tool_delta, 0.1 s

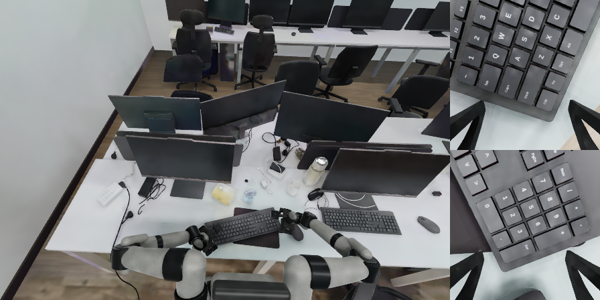R 353 1150 420, -31 95 6, 15 -1 99, 90. L -51 1155 321, 24 95 17, 57 0 -82, 89. Camera 1176, 2 77 64, 100 -3 0

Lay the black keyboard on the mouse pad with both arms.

R495501496501499500501 L504497491500501501501
